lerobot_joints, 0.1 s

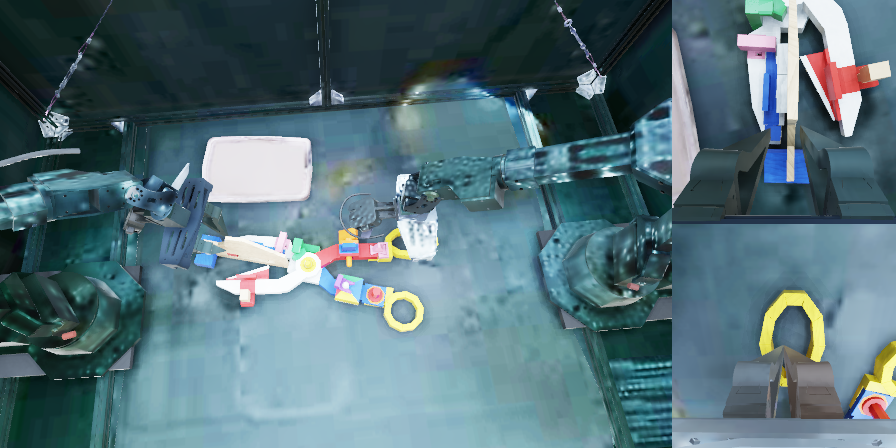R joints -18 10 26 0 52 -17, 102 -132 39, 0 1 -100, -100 0 0, 0. L joints 35 -15 53 -23 39 -115, 105 214 77, -7 -36 -93, -97 25 -3, 27. Camera -168 27 795, 37 -3 -93, -9 -100 -1
{"right_j1.pos": -17.6, "right_j2.pos": 10.2, "right_j3.pos": 26.2, "right_j4.pos": 0.1, "right_j5.pos": 52.2, "right_j6.pos": -16.8, "right_grip.pos": 0, "left_j1.pos": 35.1, "left_j2.pos": -15.4, "left_j3.pos": 53.3, "left_j4.pos": -23.4, "left_j5.pos": 38.8, "left_j6.pos": -115.0, "left_grip.pos": 50}

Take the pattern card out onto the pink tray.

{"right_j1.pos": -17.6, "right_j2.pos": 10.2, "right_j3.pos": 26.2, "right_j4.pos": 0.1, "right_j5.pos": 52.2, "right_j6.pos": -16.8, "right_grip.pos": 0, "left_j1.pos": 34.5, "left_j2.pos": -12.5, "left_j3.pos": 53.9, "left_j4.pos": -23.8, "left_j5.pos": 38.6, "left_j6.pos": -114.7, "left_grip.pos": 51}
